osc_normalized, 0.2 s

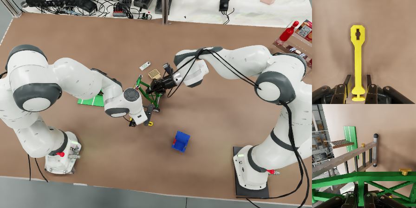R 325 71 133, -27 84 -47, -8 -51 -86, 11. L 185 134 13, -2 1 -100, -99 17 2, 31. Camera -186 -4 1162, 39 2 -92, 8 -100 1

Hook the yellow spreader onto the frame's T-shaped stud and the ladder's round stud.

[0.002, -0.002, -0.001, 0.000, 0.000, 0.000, 0.99, 0.001, -0.001, 0.002, 0.000, 0.000, 0.000, 0.32]
